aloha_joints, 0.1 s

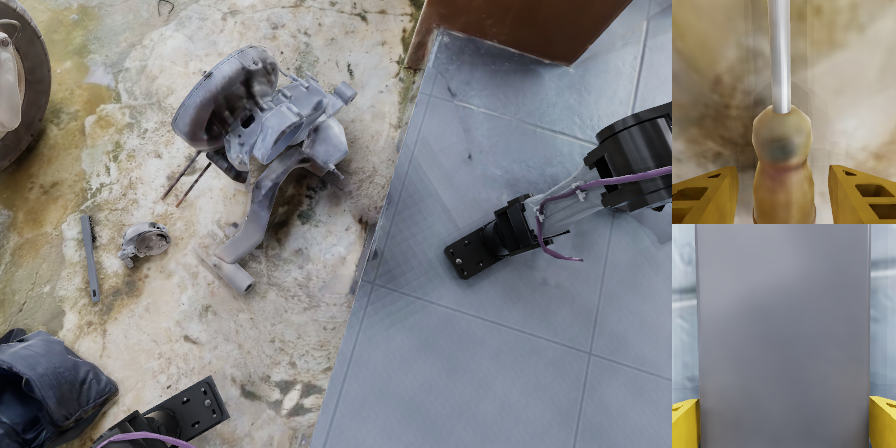R joints -104 90 37 -21 -19 -47, -14 -621 177, 25 -33 -91, -81 -59 -2, 78. L joints 106 130 46 -7 0 36, -77 599 20, 0 -1 -100, 94 -33 0, 42. Camera 1 2 976, 21 -11 -97, -48 -88 0
[1.853, 2.261, 0.794, -0.117, -0.005, 0.623, 0.45, -1.814, 1.562, 0.638, -0.366, -0.329, -0.816, 0.84]

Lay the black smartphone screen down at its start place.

[1.853, 2.261, 0.793, -0.117, -0.005, 0.623, 0.00, -1.815, 1.557, 0.633, -0.365, -0.328, -0.816, 1.00]
